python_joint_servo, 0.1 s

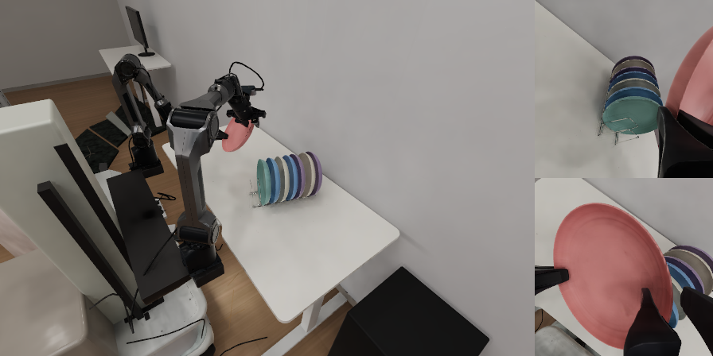R joints 45 96 -86 -15 49 11, 352 -14 356, 51 27 -82, 61 -79 12, 37. L joints -20 88 -13 19 -57 -65, 300 132 248, 76 -59 -28, -12 -54 83, 5. Camera -91 -764 805, 44 64 -64, 83 -56 0
right.servo_j([0.785, 1.676, -1.510, -0.269, 0.861, 0.196])
right.gripper.move(0.037)
left.servo_j([-0.349, 1.541, -0.230, 0.336, -0.993, -1.129])
left.gripper.move(0.005)

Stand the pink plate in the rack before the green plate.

right.gripper.move(0.032)
left.gripper.move(0.000)
